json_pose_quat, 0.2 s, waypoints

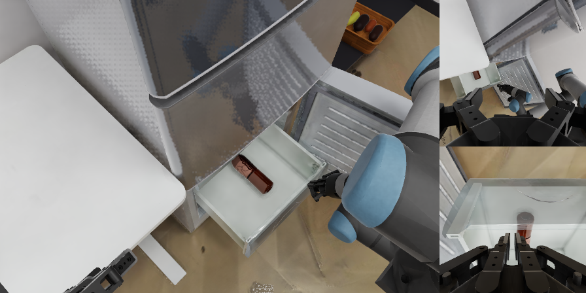R 291 -477 -389, 51 -1 -86, 1 100 0, 8. L 356 98 219, 18 -84 -51, -36 -54 76, 85. Camera 187 59 757, 33 -33 -89, -71 -71 0
{"right": {"position": [0.291, -0.477, -0.389], "rotation": [0.265, 0.007, 0.964, -0.001], "gripper": 0.008}, "left": {"position": [0.356, 0.098, 0.219], "rotation": [0.465, 0.862, -0.115, 0.169], "gripper": 0.085}}

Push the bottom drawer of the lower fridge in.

{"right": {"position": [0.283, -0.476, -0.413], "rotation": [0.272, 0.006, 0.962, -0.002]}}
